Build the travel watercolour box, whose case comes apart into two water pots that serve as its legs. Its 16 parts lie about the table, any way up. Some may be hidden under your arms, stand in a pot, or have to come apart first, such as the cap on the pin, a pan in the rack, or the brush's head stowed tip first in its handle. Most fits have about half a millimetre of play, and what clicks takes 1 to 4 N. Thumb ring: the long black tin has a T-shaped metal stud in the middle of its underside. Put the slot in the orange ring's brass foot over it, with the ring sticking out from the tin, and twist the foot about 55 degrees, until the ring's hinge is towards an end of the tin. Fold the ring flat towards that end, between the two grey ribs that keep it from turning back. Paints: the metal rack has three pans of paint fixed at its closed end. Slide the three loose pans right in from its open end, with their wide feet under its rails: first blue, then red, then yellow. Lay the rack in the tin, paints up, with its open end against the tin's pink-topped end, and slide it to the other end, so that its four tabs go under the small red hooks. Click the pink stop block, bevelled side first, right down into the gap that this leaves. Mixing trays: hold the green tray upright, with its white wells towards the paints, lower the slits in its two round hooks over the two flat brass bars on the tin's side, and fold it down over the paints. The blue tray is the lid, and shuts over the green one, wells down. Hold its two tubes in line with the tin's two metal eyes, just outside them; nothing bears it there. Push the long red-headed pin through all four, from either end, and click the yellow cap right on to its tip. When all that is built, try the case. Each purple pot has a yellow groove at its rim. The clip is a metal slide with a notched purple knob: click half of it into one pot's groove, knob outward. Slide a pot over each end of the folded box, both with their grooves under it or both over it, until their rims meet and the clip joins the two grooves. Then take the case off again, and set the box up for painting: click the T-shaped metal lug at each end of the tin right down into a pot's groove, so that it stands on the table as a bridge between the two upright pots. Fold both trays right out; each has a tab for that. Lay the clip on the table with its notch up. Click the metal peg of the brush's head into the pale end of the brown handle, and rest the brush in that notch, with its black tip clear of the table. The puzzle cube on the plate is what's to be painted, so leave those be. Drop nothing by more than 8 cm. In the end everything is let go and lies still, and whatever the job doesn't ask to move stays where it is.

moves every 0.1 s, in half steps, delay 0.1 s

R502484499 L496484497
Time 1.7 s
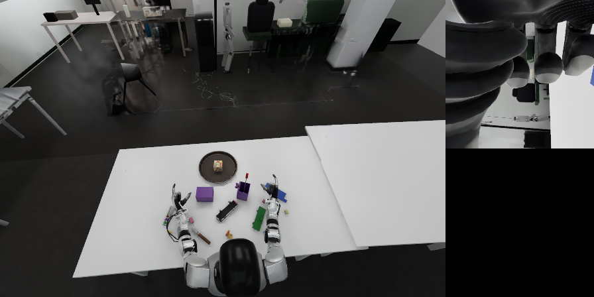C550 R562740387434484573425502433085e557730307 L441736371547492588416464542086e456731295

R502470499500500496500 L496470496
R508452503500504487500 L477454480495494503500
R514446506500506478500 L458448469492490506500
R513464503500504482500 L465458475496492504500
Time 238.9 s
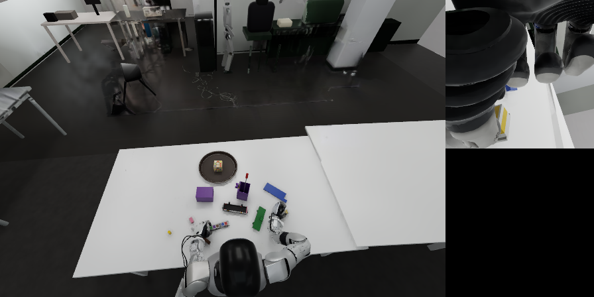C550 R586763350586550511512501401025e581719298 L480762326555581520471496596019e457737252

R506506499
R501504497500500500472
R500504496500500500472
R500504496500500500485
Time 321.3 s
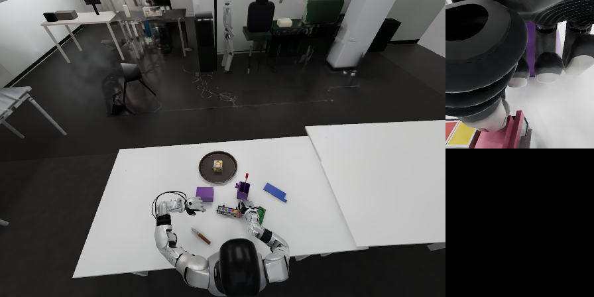C550 R520758351456590499496498400000e563734299 L465737339501600499595499531031e438705298

R496488488
R495492489
R496498493
R498504496
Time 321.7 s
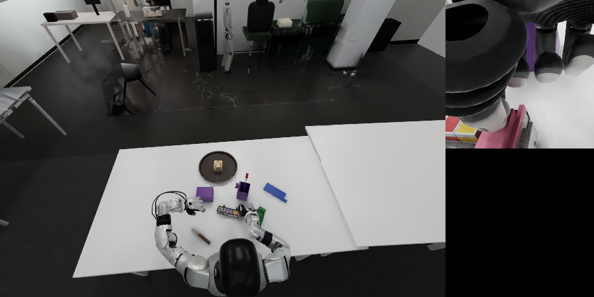C550 R519758348456590500496498400000e564735298 L465737339501600499595499531031e438705298

hold
R497506499
R499512498
R499514498
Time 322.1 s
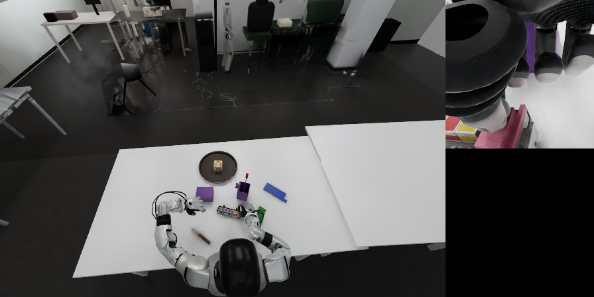C550 R519758348456590502497501400000e564735297 L465737339501600499595499531031e438705298

R499516498
R500516496
R502516495495502498500
R503516492493502499500
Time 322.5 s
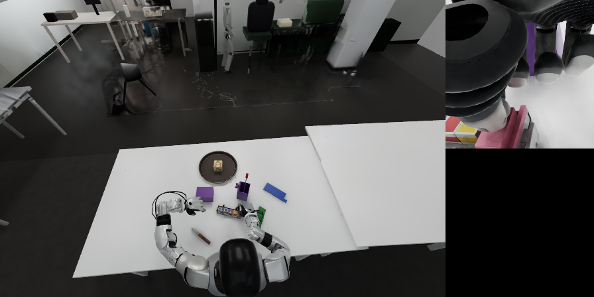C550 R518758349455589505497504400000e563736296 L465737339501600499595499531031e438705298

R503516492492502497500
R503516492492500497500
R503516492492500497500
R503514492495500498500
R503516492494500496500
R503516492494500496500
R505516491492500497500
R504514494495502498500
R503514492495502498500
R503516492492500497500
R503516492492500497500
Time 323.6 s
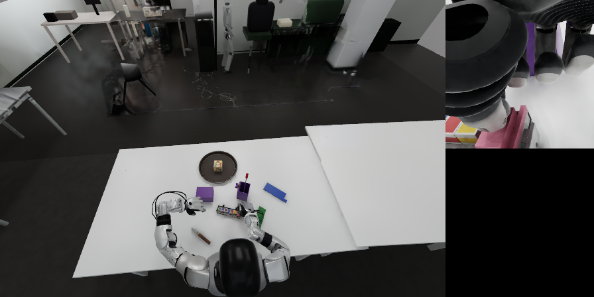C550 R518758349455589505497504400000e563736296 L465737339501600499595499531032e438705298

R503516492492500497500
R502504495497500499500
R500492500500500500500
R500488500
R502484499
R500486500502500499540
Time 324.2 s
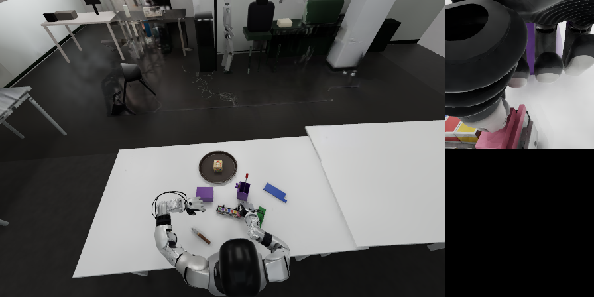C550 R519758348455589503496501400000e563736296 L465737339501600499595499531032e438705298

R499488503504500500540
R494492501503498501540
R496496500502498499528
R495498498500498500516
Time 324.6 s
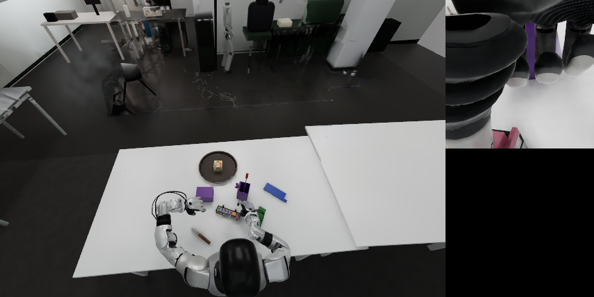C550 R519756349455589504495502400051e563735297 L465737339501600499595499531032e438705298

R496498500500498500505
R497496499
R498496501
R498496501
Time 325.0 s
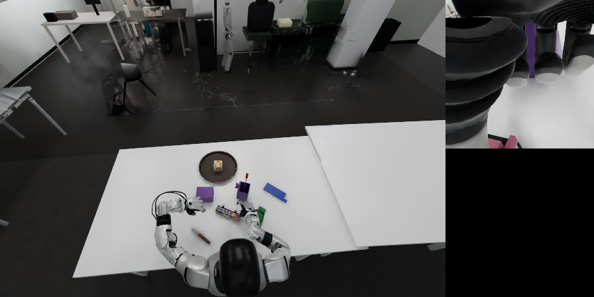C550 R519756348455589503496501400059e563735297 L465737339501600499595499531032e438705298

R502500499504506503500
R505504493502512504500
R510508488501520506500
R514512484497522508500
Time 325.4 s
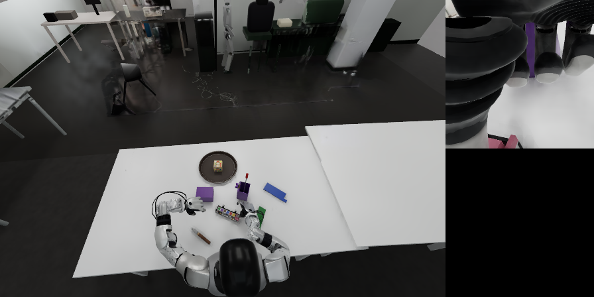C550 R519756348454588506492503400059e563736296 L465737339501600499595499531032e438705298

R516516483496522506500
R517518485496522504500
R512524488495518503500
R508528489494512501500
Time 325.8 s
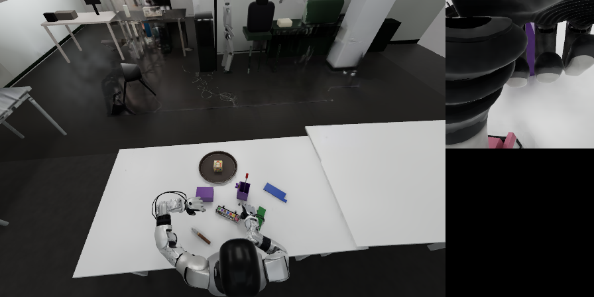C550 R520756347451586513481504402059e561739293 L465737339501600499595499531032e438705298

R506528490491506500500
R505532491490502498500e488512479
R502538490489502496500e485514478
R505538491488504495500
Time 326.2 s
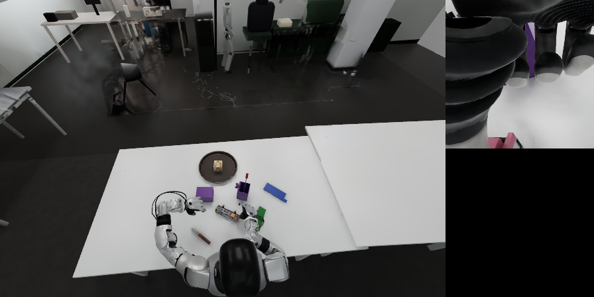C550 R519756347449584517478506403059e559740291 L465737339501600499595499531032e438705298

R507536488487502495500
R510538484485502496500
R510536484485502496460
R510536484485504496460
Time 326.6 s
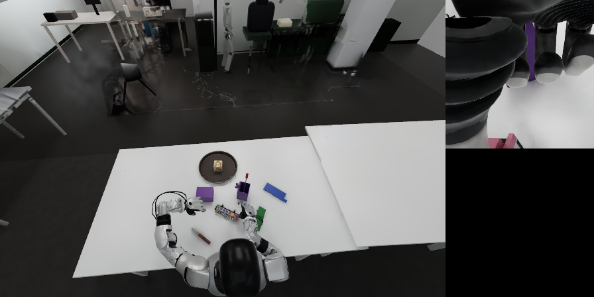C550 R518756348449584518479508402049e557741290 L465737339501600499595499531032e438705298

R519536484486508494463
R525534488488510493481
R524530490488508495500
R523530488488508495500
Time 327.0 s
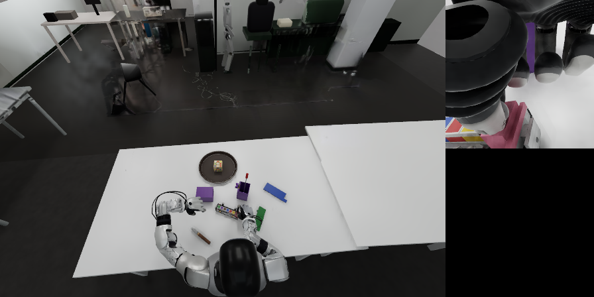C550 R516757347448584515481506402000e557741290 L465737339501600499595499531032e438705298

R524530490488508495500
R522528491488508495500
R522528491488508495500
R524528490488508495500
R524530490488508495500
R524528490488508495500
R524528490488508495500
R522528491488508495500
R524528490488508495500
R523528488488508495500
R523528488488508495500
R522530489487508495500
R522528489487508495500
R522530489487508495500
R511500495495504498500
R501472497500500500500
R501464497
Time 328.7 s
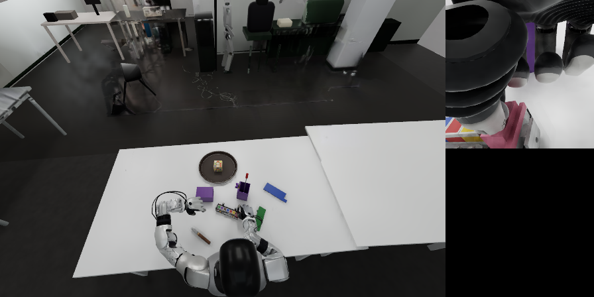C550 R517757346449585513481504402000e557741291 L465737339501600499595499531032e438705298

R497458499
R504476496500508500540
R512492492497516499540e486504498
R511498495499514498540e482512487
